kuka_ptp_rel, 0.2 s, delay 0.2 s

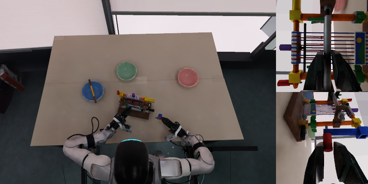R joints -13 -66 39 12 -52 -33 -58, 251 -152 89, 62 78 8, -4 -6 100, 14. L joints -51 69 -79 -33 26 28 27, 299 30 135, 74 -68 -1, -1 0 -100, 12. Camera -1 -8 1077, 39 -1 -92, -1 -100 0

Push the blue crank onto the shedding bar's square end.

R: PTP_REL {A1 0.49, A2 1.33, A3 0.04, A4 -2.28, A5 1.15, A6 2.96, A7 3.71}
R: GRIP(0.5)
L: GRIP(0.0)
